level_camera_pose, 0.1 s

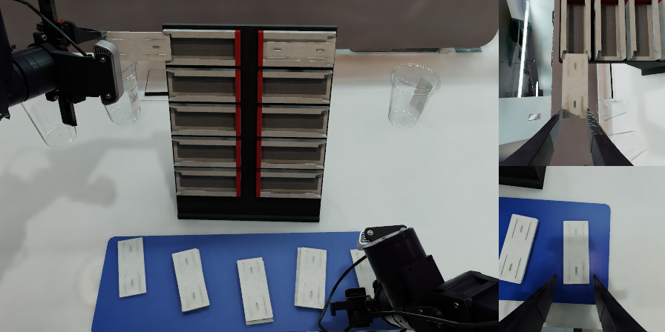R 188 684 318, -3 87 49, 100 -1 8, 51. L -211 417 568, 50 30 81, -1 94 -34, 38. Camera 708, 0 77 64, 100 1 0
R547671330497587549600499508051 L447604392550530581499594466038

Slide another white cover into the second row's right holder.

R548673329496587549599499510052 L449605392551530580499594465027
